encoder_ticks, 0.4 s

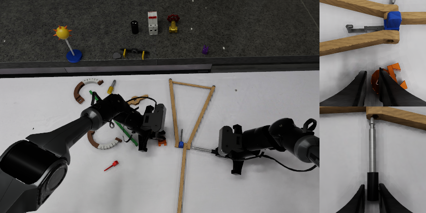R joints -4 103 -46 46 45 -115, 290 -229 15, 12 50 -86, 97 -23 0, 12. L joints -27 133 -90 -53 53 108, 358 -40 16, -9 -65 -76, -98 18 -3, 14. Camera 91 -23 710, 48 -2 -88, -5 -100 0
2003,3221,1522,2569,2558,734,12,1741,3558,1024,1439,2647,3272,14

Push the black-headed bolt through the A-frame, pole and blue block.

2003,3221,1522,2569,2558,734,0,1736,3552,1027,1439,2645,3268,14
